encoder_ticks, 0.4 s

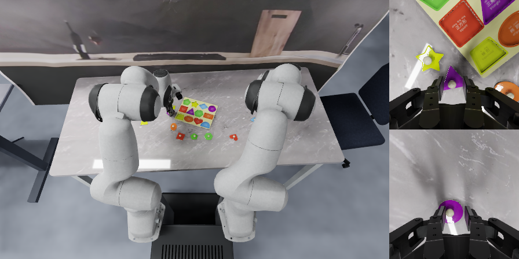R joints -17 37 -10 -107 10 143 29, 572 -500 25, -1 0 -100, -96 29 1, 30. L joints -12 27 2 -124 -3 151 8, 552 132 23, -1 -1 -100, -87 -49 1, 30. Camera -198 -43 1121, 49 2 -87, -1 -100 -2
1858,2468,1936,832,2163,3670,2381,30,1917,2355,2071,632,2018,3768,2142,30

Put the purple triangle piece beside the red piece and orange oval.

1859,2468,1936,832,2163,3672,2381,0,1910,2343,2077,630,2026,3757,2135,0
